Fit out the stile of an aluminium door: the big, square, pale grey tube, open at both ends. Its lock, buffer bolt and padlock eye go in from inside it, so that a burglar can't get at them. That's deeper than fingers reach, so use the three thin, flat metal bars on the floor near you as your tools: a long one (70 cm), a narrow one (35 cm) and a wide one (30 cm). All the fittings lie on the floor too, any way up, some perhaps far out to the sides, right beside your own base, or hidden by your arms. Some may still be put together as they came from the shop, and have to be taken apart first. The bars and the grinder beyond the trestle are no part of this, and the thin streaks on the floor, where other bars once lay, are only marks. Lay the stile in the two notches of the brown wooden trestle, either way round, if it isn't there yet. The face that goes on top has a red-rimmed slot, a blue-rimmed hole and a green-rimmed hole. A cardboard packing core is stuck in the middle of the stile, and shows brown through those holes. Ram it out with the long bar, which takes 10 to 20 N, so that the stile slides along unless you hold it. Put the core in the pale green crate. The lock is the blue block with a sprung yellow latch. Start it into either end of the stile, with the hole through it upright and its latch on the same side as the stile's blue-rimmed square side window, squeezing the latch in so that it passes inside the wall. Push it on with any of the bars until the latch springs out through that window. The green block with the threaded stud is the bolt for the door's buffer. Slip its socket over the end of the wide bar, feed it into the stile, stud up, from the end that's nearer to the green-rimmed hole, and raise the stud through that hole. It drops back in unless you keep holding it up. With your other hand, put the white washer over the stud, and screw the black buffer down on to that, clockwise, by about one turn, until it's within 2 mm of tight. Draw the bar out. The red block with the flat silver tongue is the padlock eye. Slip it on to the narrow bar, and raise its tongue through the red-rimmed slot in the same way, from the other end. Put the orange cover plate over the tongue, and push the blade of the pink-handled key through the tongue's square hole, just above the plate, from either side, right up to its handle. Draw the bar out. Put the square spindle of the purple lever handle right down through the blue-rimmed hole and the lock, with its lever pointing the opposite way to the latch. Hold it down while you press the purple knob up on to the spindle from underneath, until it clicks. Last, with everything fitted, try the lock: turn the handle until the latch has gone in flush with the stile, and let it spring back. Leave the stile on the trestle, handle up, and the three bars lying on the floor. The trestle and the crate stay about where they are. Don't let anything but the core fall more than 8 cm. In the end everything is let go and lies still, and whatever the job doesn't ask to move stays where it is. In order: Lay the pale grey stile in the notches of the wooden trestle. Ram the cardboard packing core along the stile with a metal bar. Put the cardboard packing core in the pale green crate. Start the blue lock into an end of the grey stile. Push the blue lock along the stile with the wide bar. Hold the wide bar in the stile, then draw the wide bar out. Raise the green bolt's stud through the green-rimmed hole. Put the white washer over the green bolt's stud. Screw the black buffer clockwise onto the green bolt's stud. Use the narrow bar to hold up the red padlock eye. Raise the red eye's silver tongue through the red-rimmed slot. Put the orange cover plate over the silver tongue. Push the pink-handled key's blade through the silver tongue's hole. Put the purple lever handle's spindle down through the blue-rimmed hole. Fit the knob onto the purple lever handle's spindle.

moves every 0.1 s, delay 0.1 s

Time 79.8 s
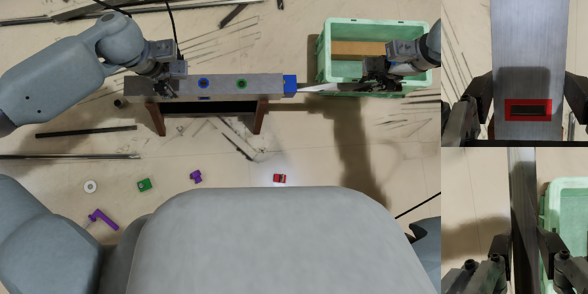C581 R599737335476597499500501600025e636605269 L471734333526597500501500400059e385641273

R458499501e497505507
R458500500
R457500500
R458499499
R459499499
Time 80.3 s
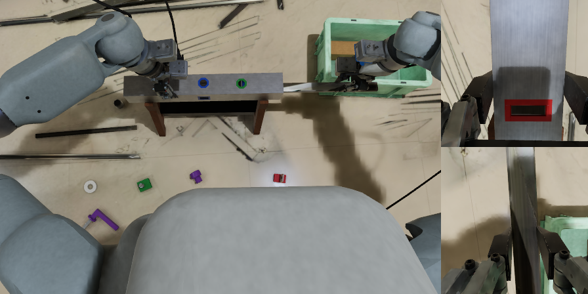C581 R581737335476597499500501600025e634606274 L471734333526597500501500400059e385641273

R459500499
R459500500e493508513
R459500499e492509513
R458499499
R460499499
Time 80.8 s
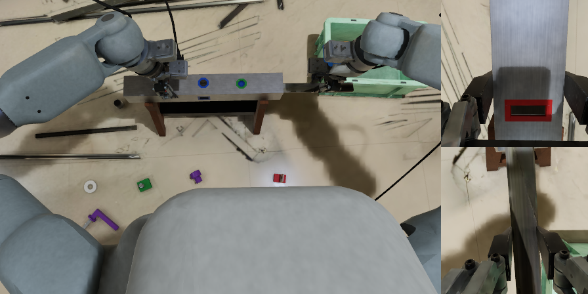C581 R564737334476597499500501600025e629608280 L471734333526597500501500400059e385641273

R466499500
R473500499
R483500499
R485499499
R484499500
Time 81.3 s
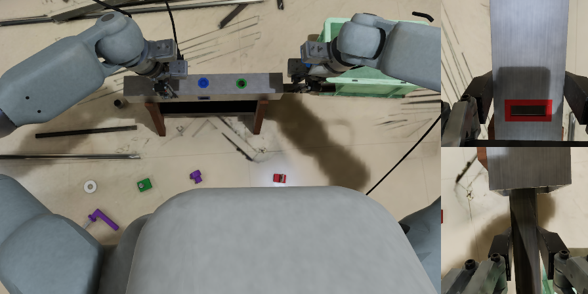C581 R553737334476597499500501600025e625610286 L471734333526597500501500400059e385641273

R482499500
R486499500
R488499499
R488499500e493494508
R486499500e491493509
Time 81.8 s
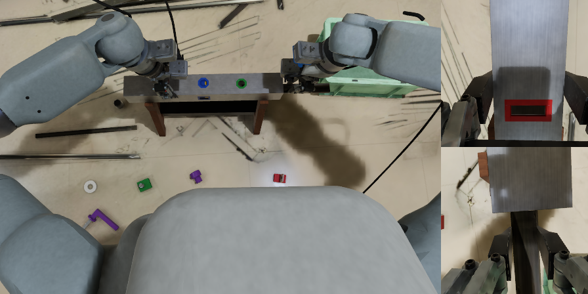C581 R548737334476597498500502600025e623610288 L471734333526597500501500400059e385641273

R488499500
R491500500
R493500500
R497500500
R497500500
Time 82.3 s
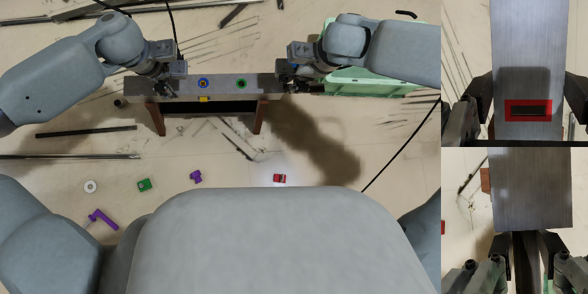C581 R545737334475597499499501600025e621609290 L471734333526597500501500400059e385641273

R497500500
R497500500
R497500500
R497500500
R497500499
R497500499
R497500499
R497500499
R497500499
R497500499
R502510502
R506520504
R505516503
R505507500
R504502501500500500520 L501501499500500500526
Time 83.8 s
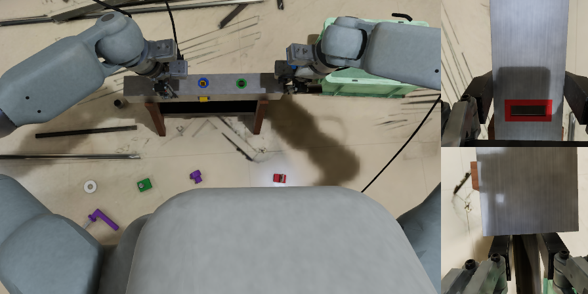C581 R545742335474597498499501600025e620611292 L471734333526597500501500400059e385641273

R504501501500500500520 L501501499500500500526
R505502501500501499517 L500500499500500500523
R505502500500501499506 L499499500500500500508
R505502500
R504502500
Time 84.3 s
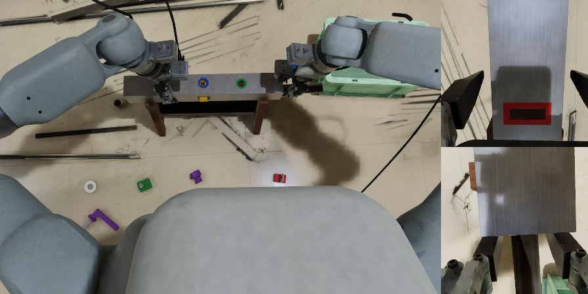C581 R545742335474597499498501600043e620611292 L471735332526597501501500400084e385641274

R504502500
R504502500
R510484498499501501500 L494480500
R515465497499502502500 L489462501
R513472496498504507500 L486459498499502498500
R507490490495506512500 L486466489496503496500
R508500489495506510500 L487477488496502497500
R509502492495506509500 L487487483495504495506
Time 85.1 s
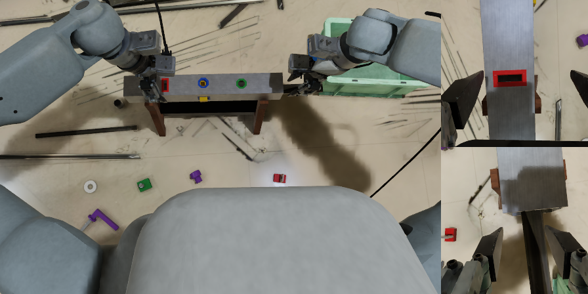C581 R548732332464593495503506600044e627608283 L466722328529596495498495400084e381634269

R506501490494506511500 L485495473491506493506
R509503492495506509500 L482499475491504494500e490490486
R509502491495506509500 L482505476492503494500e490492485
R507501491495506510500 L480509474492503493500
R509503491495506510500 L480512473492502492500
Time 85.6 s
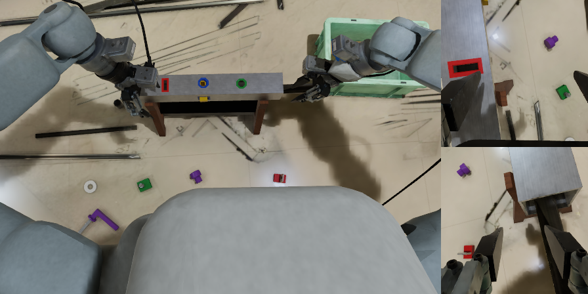C581 R551732327445583490510518598044e633613276 L459719315540589479487483402089e375630261

R507503491495506510500 L481518474493500492500
R507503492495506509500 L481522476493499492500
R508503491495506509500 L481524476493499493500
R507503494497504506500e505511490 L486516485496499496500
R507504495496505505500e505511490 L488519486497498496500
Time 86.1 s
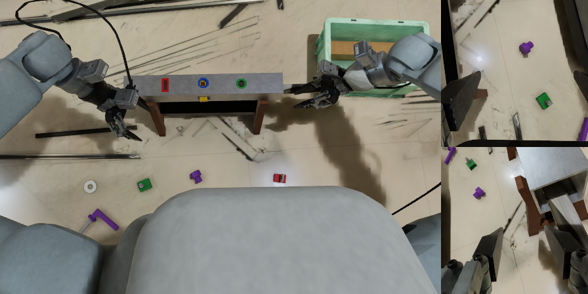C581 R552732323431571489515529594044e636617271 L452728302553579469482474405089e372631253

R503501495495507507500 L488524485498497494500
R505503493495508508500 L482531480496496495500
R505503495497505505500 L487520487497497497500
R506504495497505505500 L488521489499497497500
R504502495496507507500 L488526489500496496500
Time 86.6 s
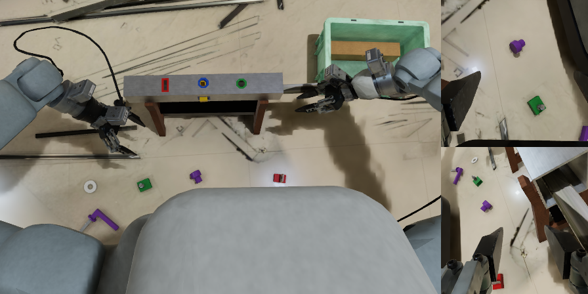C581 R553732321422562492521538590044e637622268 L447738295561573469483473405089e372633249

R506505492494508507500 L483533483499494496500
R505504494496505505500 L488521489499496498500
R505504496497505505500 L488522488499495499500
R504502497496508507500 L490527490502494497500
R505504493495509507500 L485534482501493497500
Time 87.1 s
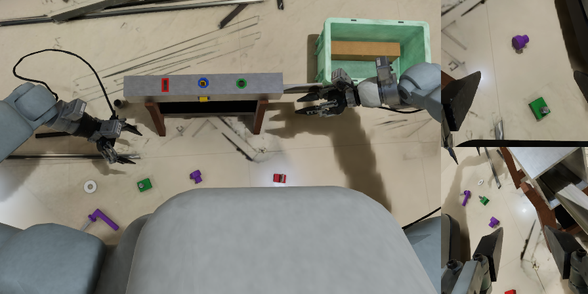C581 R553732319414551497525548584044e638625266 L443750289568569475490476404089e372635247

R505504494497505504500 L489522488500495499500
R504504496497505504500 L490522488500495500500
R502502498496508507500 L490526490503493498500
R503505494495509507500 L486533482502492498500
R504505495496505504500 L489523486501494500500
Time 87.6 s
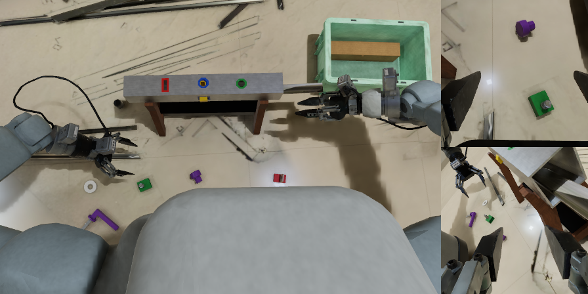C581 R553733318409540506530557577044e639628263 L437763283573567486500480402089e372638244

R504504496496505505500 L490521486502493501500
R502503498496509507500e501511492 L489524486505490500500
R502505494495509507500e501512490 L484530476504490501500
R502504494495510508500 L482528474505488503500e498506480
R502504497494512509500 L483525474506486504500e497504478
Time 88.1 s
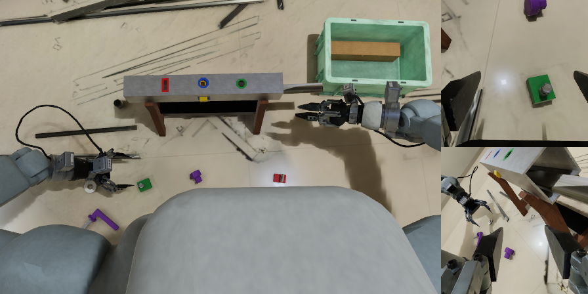C581 R554734317406530516533566567044e639633261 L432776276574568505517488402089e372641240

R503506495495508507500 L488516478504490502500
R502506495496509507500 L493510482502494502500
R500504500495513509500 L492508488503493503500
R499506496493514511500 L493507485503493502500
R497506496493513512500 L494506484503494502500
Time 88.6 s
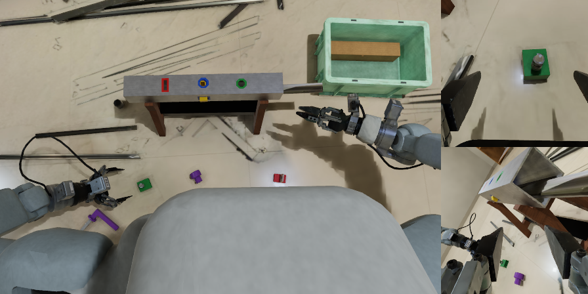C581 R555735317408517535534577553044e638639258 L427783268567570523534498406089e371642233

R497506497493513511500 L496504489502496501500
R499506499493514510500 L498502492500498501500
R498505499494514511500 L498502497
R496505500494514512500e495521488 Le500501493
R496506501494514511500e495520486 Le500501493
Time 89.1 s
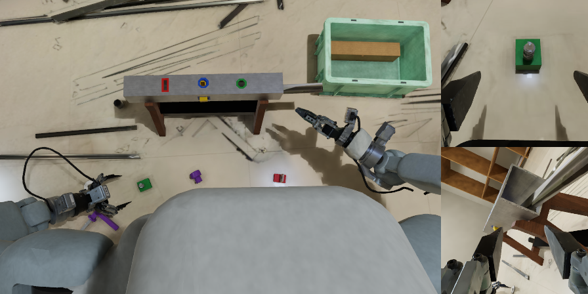C581 R554737319417506555530588536044e637646256 L426785265565571528539501408089e371642231

R497505502494515511500
R496504503494515511500
R495504503494514511500
R495504505494514511500
R496504507494515511500
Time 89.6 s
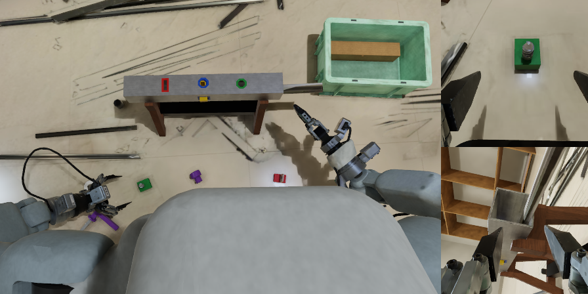C581 R553739322437499578518597516044e633657250 L426785264565571528539500408089e371642230

R496503508494515511500e492520479
R495503508494514511500e492520475
R496503514495514510500
R494502518496511507500
R494500515497507505500
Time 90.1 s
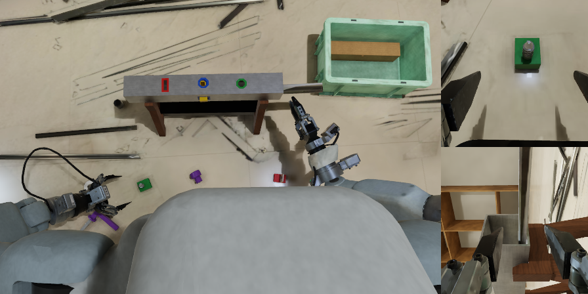C581 R551741329460499592503600503044e629667243 L425785264565571528539500408089e371642230

R495499512499503502500e495510484 Le500501494
R495500511e495510482 Le500501493
R500501510
R500501508
R498501506
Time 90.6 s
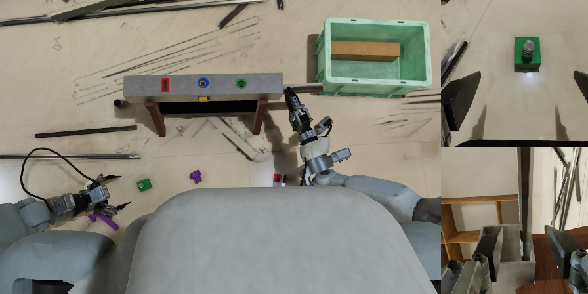C581 R549741335464499593500600501044e626671239 L425785264565571527539501408089e371643228

R498500507e497505491
R497499508e496506489
R500501507
R500501504
R500501501500500500460
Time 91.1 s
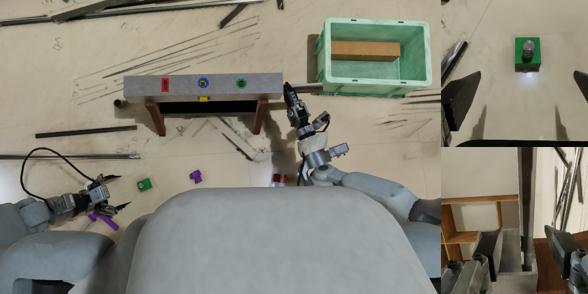C581 R547741338464499593500600501044e625673237 L425785264565571528539501408089e371643228

R500500500500500500460
R500500500500499500468
R500500500500499500488
R500500500500500500491
R500500500500500500491
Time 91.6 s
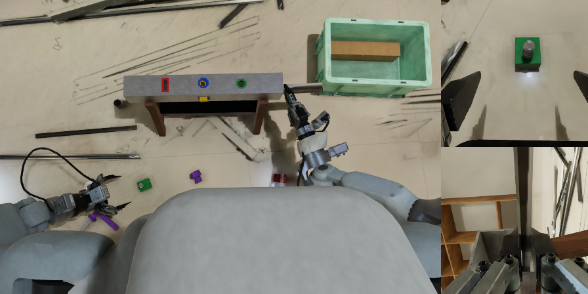C581 R547741338464499593500600500010e625673237 L425785264565571528539501408089e371643228

R501500499500500500491
R500500499
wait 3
R514495499 L510510502500500499470
R529491499 L520521504500500499470
R532490500 L521522504500501499479
R530494500e510487486 L512515507500500500494
R532496499e509489484 L507512507
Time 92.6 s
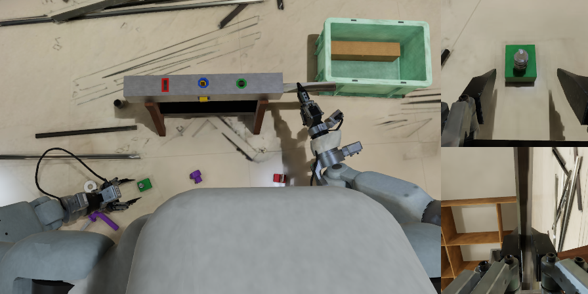C581 R557738339464499593500600501010e629668236 L433792265566570527538499408061e374650229

R535500499 L507509507
R536500499 L506508506
R536499499 L504507506e504509494
R534500500 L504506505e504508493
R534500500e505492489 L503504503
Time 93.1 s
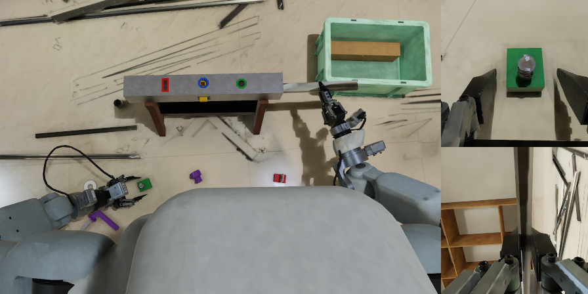C581 R573737339464499593499600501010e633662232 L436796267566571527538499408060e377655228

R533499499e504494488 L501503501
R535500499 L500503501
R521500499 L500502501
R516500499
R516499499
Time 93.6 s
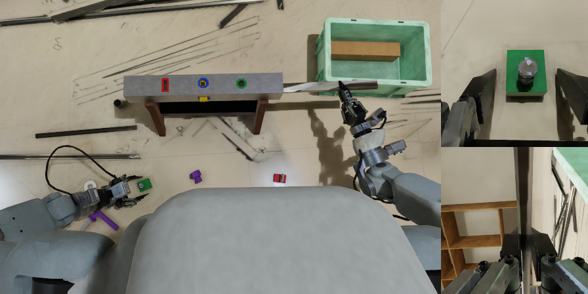C581 R585737339464499593500600501010e635659229 L437798268566571527538499408060e377657228

R519500500
R515500500e500499493
R512499500e499500492
R511500500
R508501499 Le500501494
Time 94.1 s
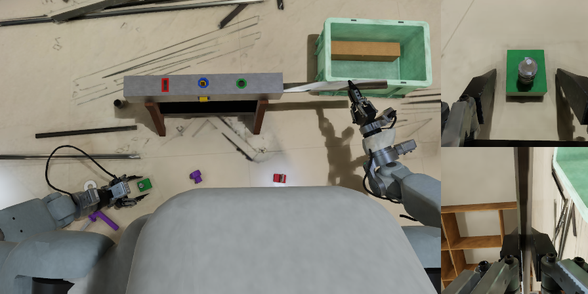C581 R592737339464499593499600501010e636658227 L437798268566571527538499408060e377657228

R508500499 Le500501493
R509500500
R508500500
R505499500 L500500498500500500460
R502499500 L500500498500500500460
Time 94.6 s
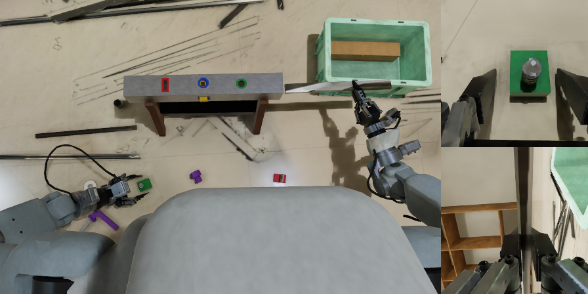C581 R595737339464500593499600500010e636658227 L437798269565571527538500408060e378657226

R502499500 L500500499500500500460
L500500500500500500466
L500500500500500500466
L500500500500500500466
hold
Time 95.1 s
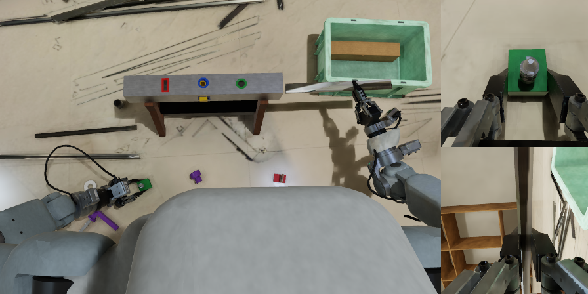C581 R595737339464499593500600500010e637657227 L437798268565571527538500408035e377656226

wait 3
R502482496501500501491 L501483500
R504465492503500502491 L502465501499501499490
R499464497502500500491 L514459506493503495490
R492474502499500499491 L527463512487505492490
R491480504e506485494 L532464521487506490490
R493485503499499500491e503490493 L528465522487506490490
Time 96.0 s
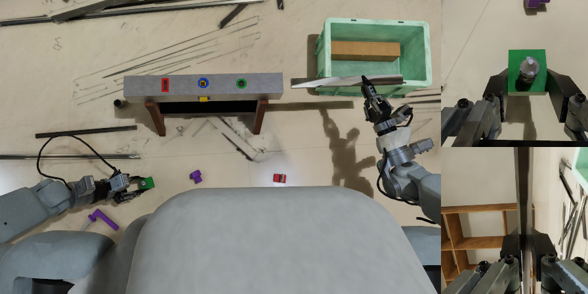C581 R597725338465498594500600502010e641647226 L442785268570569516534486407035e373648228

R496492501 L530464522487506491490
R498494501 L535461524488506492490
R497497500 L539457526490506492490e505509510
R498498500 L541454526491507493490e507512511
L543454528494506494490
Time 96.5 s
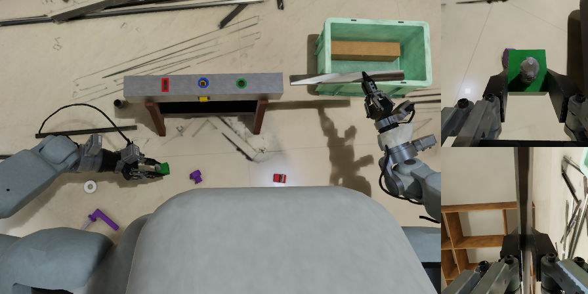C581 R595720339464499593500600501010e642644224 L459764278582557489518457412035e375651235

R499500500 L543454529496506495490
L544455526498506496490
L545456526500505497490
Re499502493 L545457526503505499490
Re498503492 L546458526505506500490
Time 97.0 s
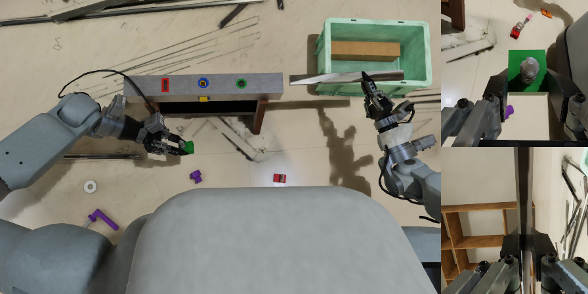C581 R595720339464499593500600501010e642644224 L478745291583551478508450414035e378654243

L547460528507505500490
L548462529508505501490e518515523
R498500500 L548467530510504503490e521515525
R498501500 L551467532512504502490
L550473533514504503490
